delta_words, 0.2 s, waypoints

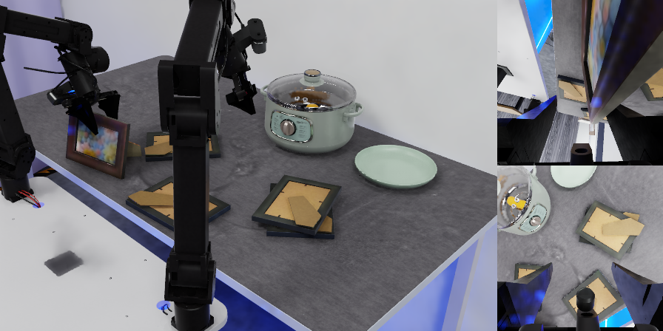R 1 501 1133, 37 88 28, 16 24 -96, 79. L -340 649 1290, 43 78 -46, 53 20 83, 61. Camera 772, 0 50 86, 100 -1 0

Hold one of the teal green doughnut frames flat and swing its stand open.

R right 0 tipaway 0 open 1 L right 1 up 2 tipright 1 open 1
